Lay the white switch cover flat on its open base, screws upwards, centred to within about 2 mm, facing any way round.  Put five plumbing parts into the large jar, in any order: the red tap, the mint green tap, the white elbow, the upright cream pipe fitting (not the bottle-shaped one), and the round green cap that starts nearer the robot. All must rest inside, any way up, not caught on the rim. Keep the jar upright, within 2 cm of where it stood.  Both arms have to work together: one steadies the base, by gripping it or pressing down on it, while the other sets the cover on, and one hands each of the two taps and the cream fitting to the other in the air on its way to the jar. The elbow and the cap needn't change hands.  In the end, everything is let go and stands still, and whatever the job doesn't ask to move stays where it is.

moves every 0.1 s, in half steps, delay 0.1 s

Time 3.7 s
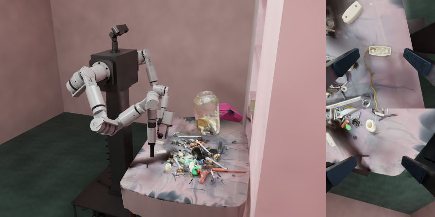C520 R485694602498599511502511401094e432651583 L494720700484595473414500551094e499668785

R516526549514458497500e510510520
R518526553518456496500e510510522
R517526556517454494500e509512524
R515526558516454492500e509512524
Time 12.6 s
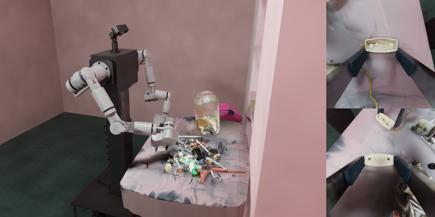C520 R496725667486579560598501522060e440661612 L496731702483595474416500555061e492672786

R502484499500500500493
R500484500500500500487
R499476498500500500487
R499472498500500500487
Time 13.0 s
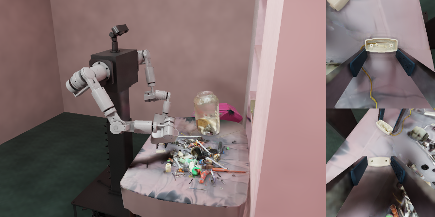C520 R496721667486579560597501522046e441661611 L496731702483595474416500555061e492672786

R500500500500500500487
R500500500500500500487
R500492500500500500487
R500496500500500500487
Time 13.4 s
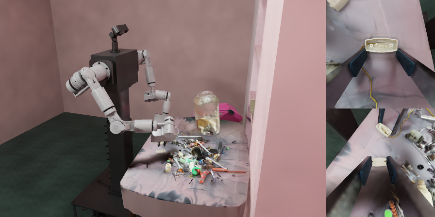C520 R497718667486579560598500522027e441660611 L496731702483595474416500555061e492672786

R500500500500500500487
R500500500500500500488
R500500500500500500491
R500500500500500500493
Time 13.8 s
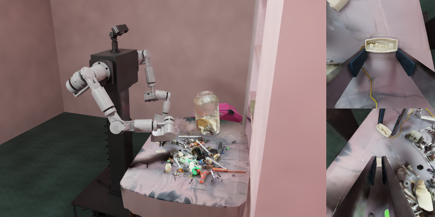C520 R497718667486579560598500522008e441660611 L496731702483595474416500555061e492672786

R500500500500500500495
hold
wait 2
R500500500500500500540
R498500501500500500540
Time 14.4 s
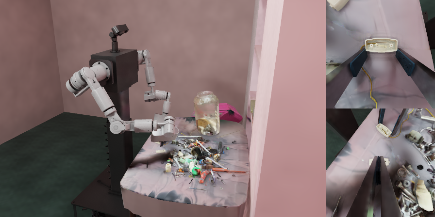C520 R497718667486579560598500522005e441660611 L496731702483595474416500555061e492672786

R500500500500500500540
R500500500500500500540
R500500500500500500540
R500500500500500500526
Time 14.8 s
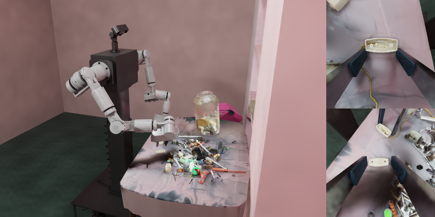C520 R497718667486579560598500522056e441660611 L496731702483595474416500555061e492672786

R500500500500500500513
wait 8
R499508503
R497514503
R499514503
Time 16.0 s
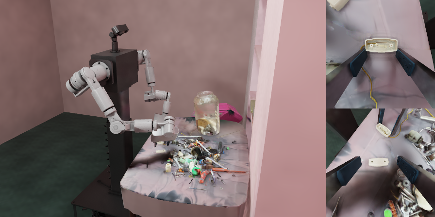C520 R497719667487579560598500522075e441660611 L496731702483595474416500555061e492672786

R500514504
R497514503500498500500
R496512501
R499510503
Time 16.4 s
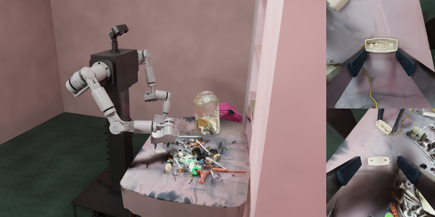C520 R497722667487579560598500522075e440661611 L496731702483595474416500555061e492672786

R499510503
R499508503
R499508503
R499508503500498500500
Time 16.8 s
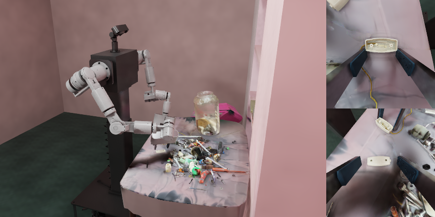C520 R496723667486579560598500522075e440661612 L496731702483595474416500555061e492672786

R498506501
R498504501
R501504502
R501506502
